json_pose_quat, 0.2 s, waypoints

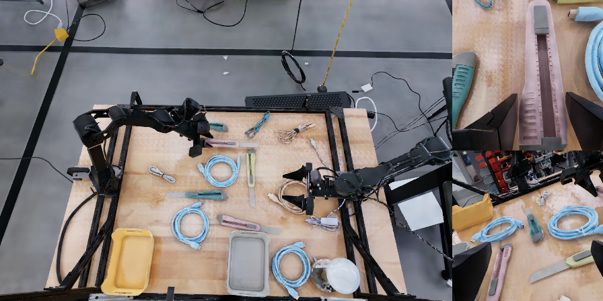R -22 -192 144, 10 97 -20, 95 -15 -28, 80. L 193 77 40, -3 -67 -74, -100 1 3, 35. Camera -295 4 1033, 41 1 -91, 2 -100 0
{"right": {"position": [-0.022, -0.192, 0.144], "rotation": [0.487, -0.644, -0.432, -0.402], "gripper": 0.080}, "left": {"position": [0.193, 0.077, 0.040], "rotation": [0.267, 0.662, -0.657, 0.243], "gripper": 0.035}}

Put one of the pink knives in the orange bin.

{"right": {"rotation": [0.487, -0.645, -0.432, -0.402]}, "left": {"position": [0.188, 0.079, 0.055], "rotation": [0.267, 0.661, -0.656, 0.247], "gripper": 0.000}}
